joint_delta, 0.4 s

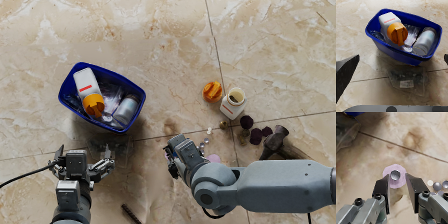R joints -23 63 -67 87 84 -14 46, 403 3 55, 46 20 -87, 41 -91 0, 23. L joints 91 -70 -26 -114 -17 29 -5, 423 213 213, 80 -12 -59, -14 -99 1, 101. Camera 104 67 1436, 29 -5 -96, -15 -99 0

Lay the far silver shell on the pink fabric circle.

R510446528635528464581547
